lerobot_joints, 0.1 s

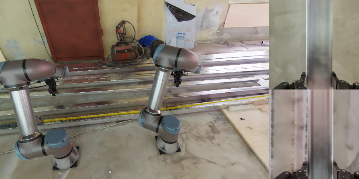R joints 53 -63 98 -125 -91 -124, 574 -590 62, 0 0 -100, -100 3 0, 51. L joints 94 -62 96 -124 -90 97, 611 513 60, 0 0 -100, 100 -3 0, 51. Camera -620 -10 1003, 77 -12 -62, -15 -99 0
{"right_j1.pos": 53.3, "right_j2.pos": -62.9, "right_j3.pos": 97.6, "right_j4.pos": -124.6, "right_j5.pos": -90.6, "right_j6.pos": -124.1, "right_grip.pos": 58, "left_j1.pos": 94.2, "left_j2.pos": -62.4, "left_j3.pos": 96.2, "left_j4.pos": -124.2, "left_j5.pos": -89.6, "left_j6.pos": 97.1, "left_grip.pos": 59}

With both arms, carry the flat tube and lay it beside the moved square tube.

{"right_j1.pos": 52.6, "right_j2.pos": -64.7, "right_j3.pos": 100.5, "right_j4.pos": -125.8, "right_j5.pos": -90.4, "right_j6.pos": -124.7, "right_grip.pos": 11, "left_j1.pos": 94.6, "left_j2.pos": -64.8, "left_j3.pos": 100.5, "left_j4.pos": -126.0, "left_j5.pos": -89.6, "left_j6.pos": 97.1, "left_grip.pos": 13}
